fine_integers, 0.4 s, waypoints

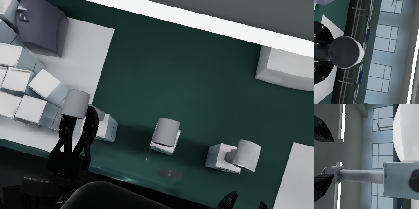R 134 -222 279, 97 -10 21, 10 99 0, 63. L 232 219 309, 100 6 3, 5 -98 17, 31. Camera 159 12 964, 20 6 -98, 27 -96 0
13433,-22205,27945,709,13613,-839,6252,23235,21899,30871,21216,2425,21928,3096

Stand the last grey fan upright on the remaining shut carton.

13429,-22196,27937,720,13618,-839,6355,22385,21738,30576,21736,1961,22317,0
